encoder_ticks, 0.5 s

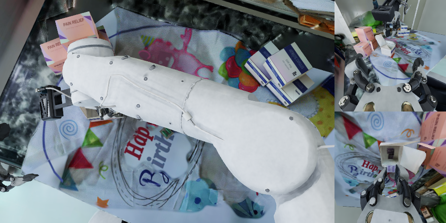R joints 8 -108 -31 -55 -1 -27 55, 401 155 114, 6 13 -99, 97 22 9, 22. L joints 114 -41 -82 -79 84 -36 67, 270 316 124, 62 -78 6, -78 -62 0, 120. Camera 217 -8 921, 20 1 -98, 7 -100 0
2144,816,1694,1418,2031,1742,2670,22,3346,1586,1111,1153,3007,1639,2806,120

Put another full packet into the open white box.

1990,720,1680,1640,1940,1690,2672,0,3346,1586,1111,1153,3007,1639,2806,120
